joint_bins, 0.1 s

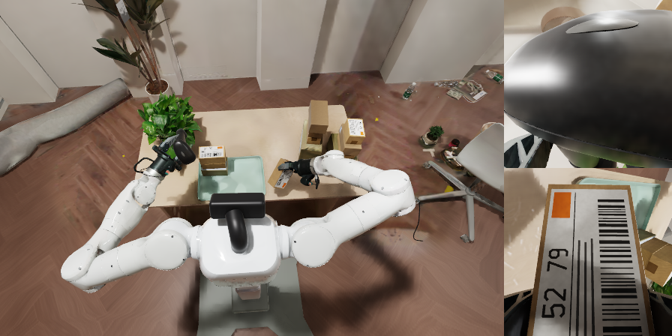R joints 30 -27 -68 -100 -51 -23 -23, 421 -185 154, 29 69 -66, -18 71 68, 72. L joints 137 -21 -116 -118 -4 -23 10, 445 263 345, 84 -53 10, -20 -49 -84, 49. Camera -199 -46 1256, 49 1 -87, 0 -100 -2

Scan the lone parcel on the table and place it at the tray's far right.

131 125 130 121 168 126 153 98 128 128 128 128 128 128 128 14
